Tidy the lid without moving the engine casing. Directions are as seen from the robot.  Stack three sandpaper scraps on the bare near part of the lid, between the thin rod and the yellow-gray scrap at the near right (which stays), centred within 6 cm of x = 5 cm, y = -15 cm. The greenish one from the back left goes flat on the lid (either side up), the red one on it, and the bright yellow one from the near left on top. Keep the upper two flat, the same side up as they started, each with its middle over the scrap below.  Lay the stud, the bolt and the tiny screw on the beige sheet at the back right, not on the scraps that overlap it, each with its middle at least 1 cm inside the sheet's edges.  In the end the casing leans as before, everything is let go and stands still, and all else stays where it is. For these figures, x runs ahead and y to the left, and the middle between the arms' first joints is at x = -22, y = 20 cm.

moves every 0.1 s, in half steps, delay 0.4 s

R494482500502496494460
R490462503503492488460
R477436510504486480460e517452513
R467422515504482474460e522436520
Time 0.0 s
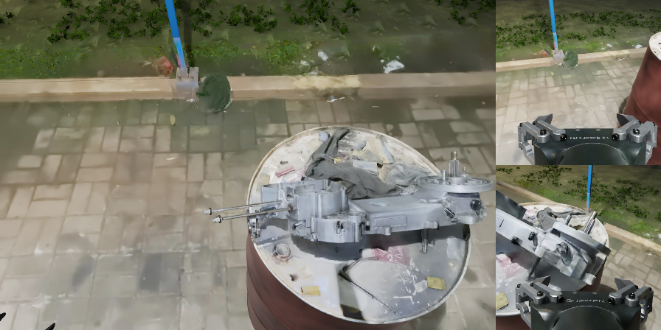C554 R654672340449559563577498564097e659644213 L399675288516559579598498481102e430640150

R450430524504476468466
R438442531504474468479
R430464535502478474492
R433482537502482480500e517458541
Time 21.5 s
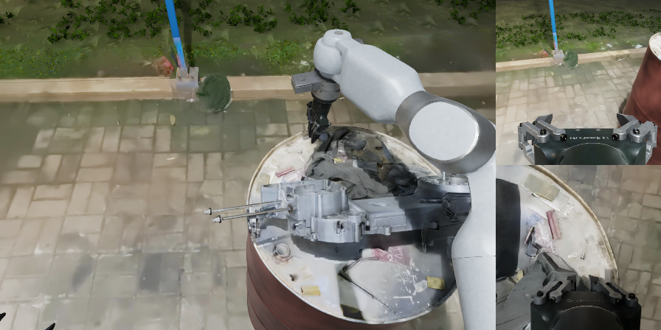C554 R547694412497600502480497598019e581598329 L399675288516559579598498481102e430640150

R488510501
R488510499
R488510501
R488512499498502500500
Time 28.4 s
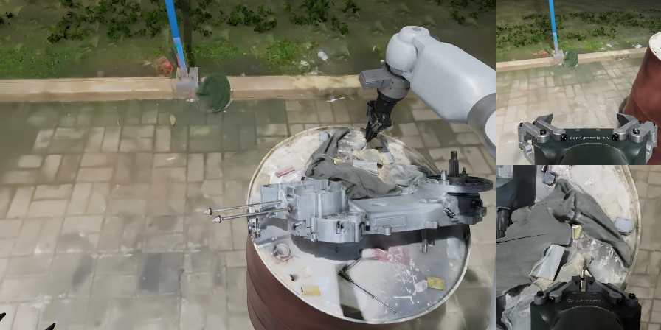C554 R591691409497600500488500599007e607595324 L399675288516559579598498481102e430640150

R528518502500496498494
R520528502
R522532500
R520524500502498500494
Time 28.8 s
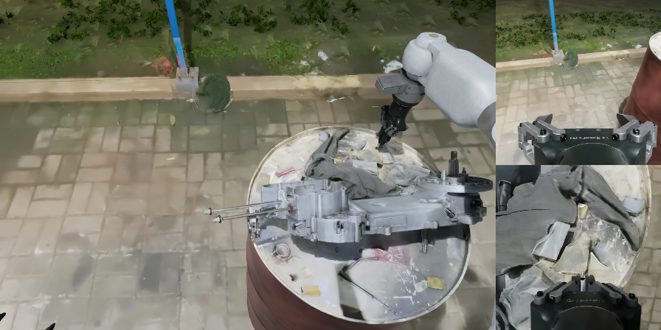C554 R601695408497600499484501599007e610598324 L399675288516559579598498481102e430640150

R516516503
R512512499
R506512502
R504512502e486504505
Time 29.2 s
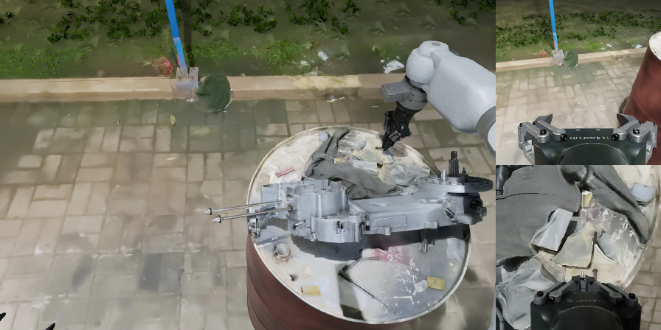C554 R604701409497600500482500598007e611600324 L399675288516559579598498481102e430640150

R502512502e486502505
R504508504
R498508504500498500494
R498506502
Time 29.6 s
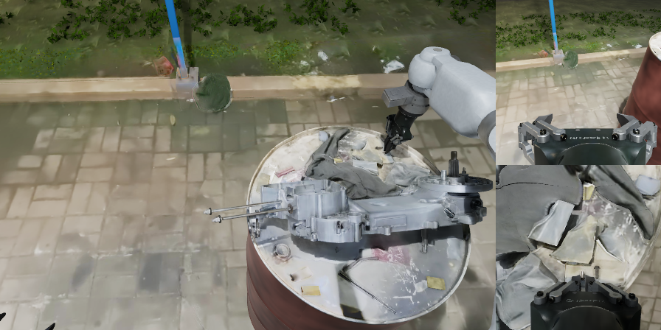C554 R605705408496600499482500598007e612601324 L399675288516559579598498481102e430640150

R498500504500498500514
R498496504500498500512
R498496504500498500509
R496496502
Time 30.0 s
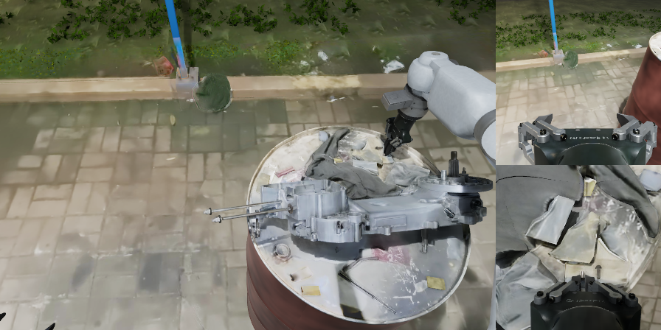C554 R606707408497600499481500598007e610602325 L399675288516559579598498481102e430640150

R496498502
R496496502
R496496502
R496496502
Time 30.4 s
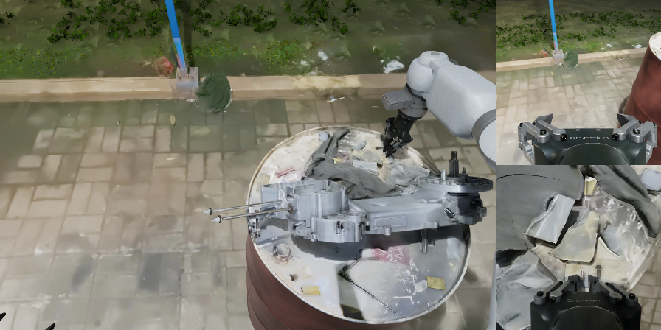C554 R606707408497600499481501598017e610602325 L399675288516559579598498481102e430640150

R496496502
R496496502
R496496502
R496498502
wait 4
R500476500
R500456500500502500500
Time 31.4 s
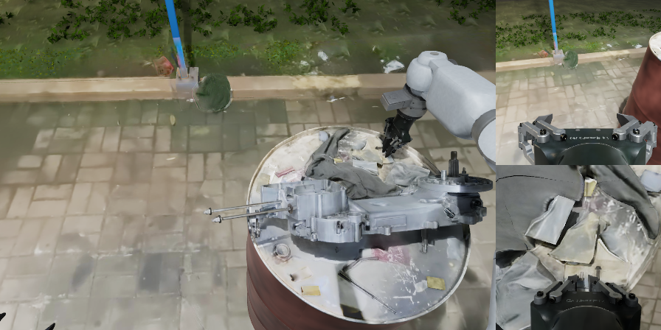C554 R606706409497600499480500598017e610601325 L399675288516559579598498481102e430640150

R477428494498510500509
R457416485494518500509
R436442481496514502506
R430476479498510502500
R429494469494510500500
R450496480496506500500
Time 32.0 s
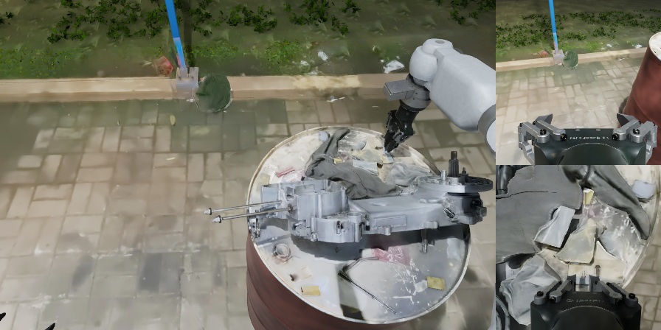C554 R602694407497600496487503599024e609596324 L399675288516559579598498481102e430640150

R451498484498506500500
R442500478498510498500e476476498
R428500471496508500500e470474498
R454500479
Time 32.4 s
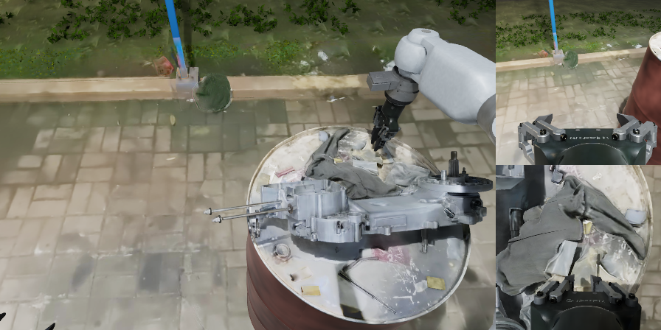C554 R589690402495600494493505600025e606590323 L399675288516559579598498481102e430640150

R460502481498506498500
R446502478496510498500
R430500471496508498500
R450500480
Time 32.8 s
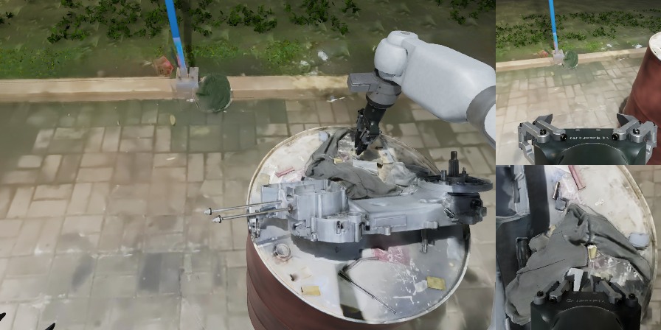C554 R577690398494600493498507600025e602586322 L399675288516559579598498481102e430640150

R452500480498504500500
R442500478496510500500
R428500473496508500500
R450500482498506498500
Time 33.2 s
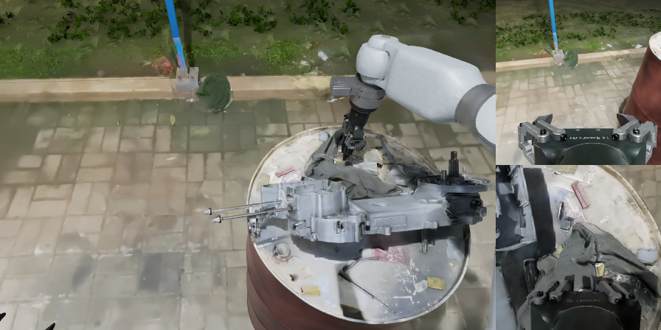C554 R566690394495599491503509600025e598584322 L399675288516559579598498481102e430640150

R454506481498506498500
R446512480496508500500
R440514476496508500500
R454514479498506498500e464496501
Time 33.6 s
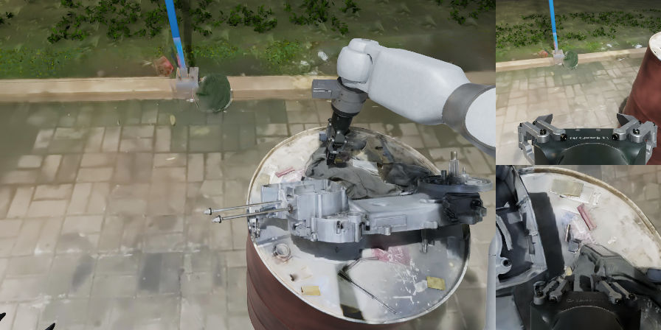C554 R554690390494599489509512599025e593584323 L399675288516559579598498481102e430640150

R475508488e470492498
R490512495498504496500
R490518497
R487520493
